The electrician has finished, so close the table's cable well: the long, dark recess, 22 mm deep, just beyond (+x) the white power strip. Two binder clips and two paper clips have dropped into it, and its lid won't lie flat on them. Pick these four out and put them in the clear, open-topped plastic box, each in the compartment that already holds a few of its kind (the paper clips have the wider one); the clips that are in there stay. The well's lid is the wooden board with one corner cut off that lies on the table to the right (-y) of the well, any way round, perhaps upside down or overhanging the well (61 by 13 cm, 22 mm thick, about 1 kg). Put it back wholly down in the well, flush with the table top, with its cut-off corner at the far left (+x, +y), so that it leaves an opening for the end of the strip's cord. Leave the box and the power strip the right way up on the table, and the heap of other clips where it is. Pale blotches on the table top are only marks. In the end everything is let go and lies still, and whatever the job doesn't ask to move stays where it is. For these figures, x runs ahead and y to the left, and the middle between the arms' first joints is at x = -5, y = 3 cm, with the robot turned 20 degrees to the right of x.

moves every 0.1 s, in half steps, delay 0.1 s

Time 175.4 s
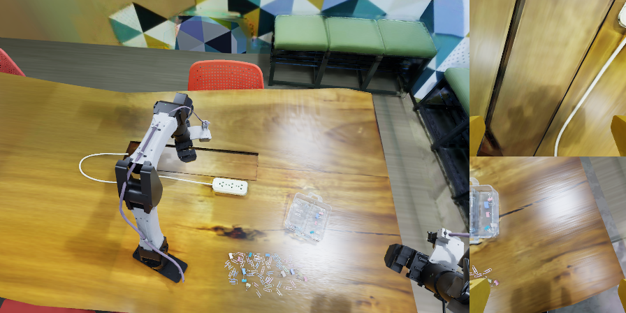C560 R612669269521589540589500454094 L456705380507599515528512405094

L492446446510448486500
L492446446509448484500
L493448445509448482500
L493448443507448483500
L492450441504448482500
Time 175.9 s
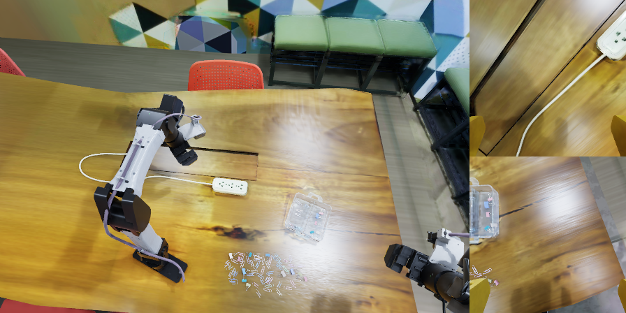C560 R612669269521589540589500454094 L456689369514595528556515419094

L490452440503448480500
L490454440503450478500
L490452442500450477500
L490452442500450475500
L492452446500452475500
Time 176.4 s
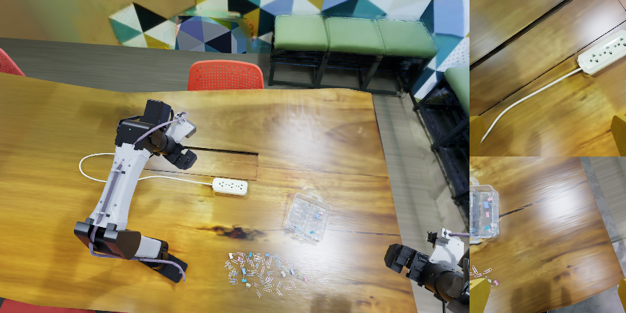C560 R612669269521589540589500454094 L456675357522590538579507439094

L491468469500464483500
L492484490499476492500
L493498505498484501500
L491504505499490504500
L490504508500492506500
